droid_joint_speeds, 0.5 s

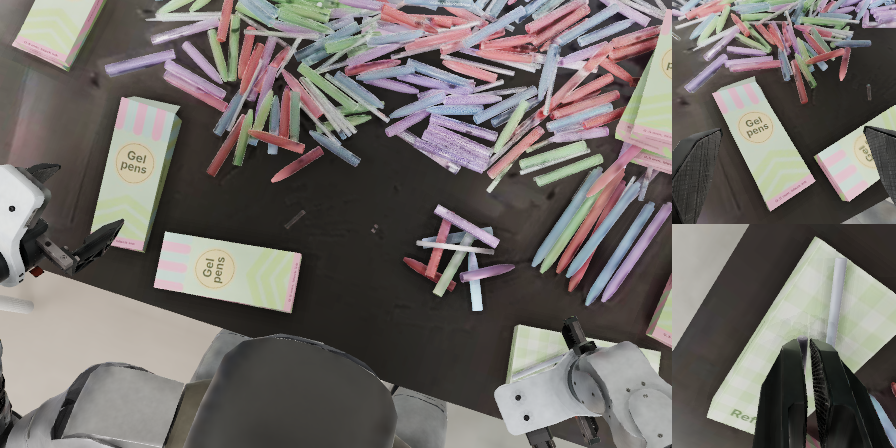R joints -77 -103 104 -34 -9 -3 48, 148 -238 45, -1 3 -100, 77 64 1, 5. L joints 23 39 71 -47 -19 72 -80, 163 275 160, 73 -33 -59, -36 -93 6, 82. Camera 92 -3 951, 15 5 -99, 32 -95 0

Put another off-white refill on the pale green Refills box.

[0.02, 0.06, 0.02, 0.02, -0.02, 0.04, -0.02, 0.76, 0.00, 0.00, 0.00, 0.00, 0.00, 0.00, 0.00, 0.00]
